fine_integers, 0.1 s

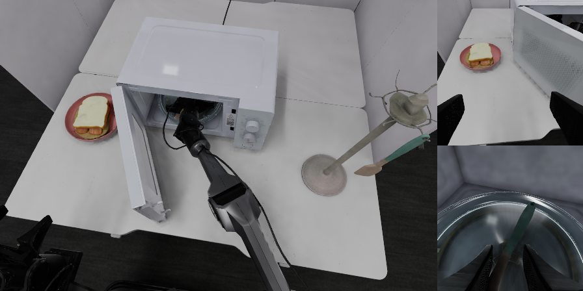R 607 56 71, 84 18 -51, 23 -97 3, 36. L 110 289 267, 88 -6 -47, -5 -100 3, 100. Camera 98 -129 783, 42 7 -90, 16 -99 0
60672,5609,7075,-26344,-3354,-15085,3584,10984,28888,26682,26560,-434,15849,9980

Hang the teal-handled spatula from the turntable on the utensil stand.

60764,5691,7428,-26243,-3378,-15160,3650,10994,28874,26692,26552,-431,15845,9980
